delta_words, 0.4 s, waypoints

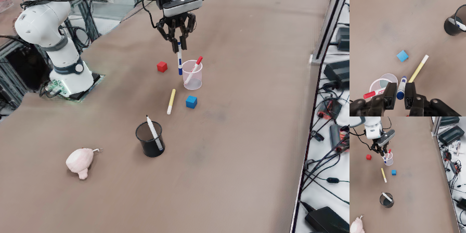R -41 494 779, 2 100 -9, -91 -2 -41, 13. Camera 744, -9 74 67, 99 12 0

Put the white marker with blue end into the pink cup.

R right 22 up 4 away 99 tipnear 10 cw 1 tipright 5 close 13
